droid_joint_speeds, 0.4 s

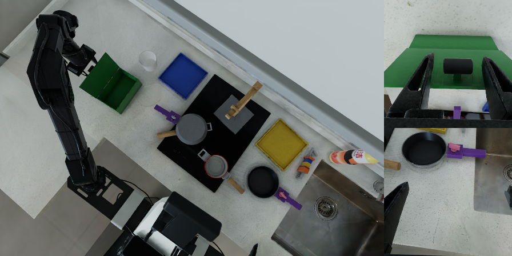R joints 0 0 1 6 2 -1, 128 -327 179, 90 2 -44, 4 -100 2, 101. L joints 44 117 -109 68 -12 -51, 310 566 149, 0 0 -100, 100 5 0, 48. Camera 235 47 900, 14 9 -99, 56 -83 0

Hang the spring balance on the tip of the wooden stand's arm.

[0.00, 0.00, 0.00, 0.00, 0.00, 0.00, 0.00, 0.06, 0.05, -0.58, 0.55, -0.01, 0.06, 0.52]
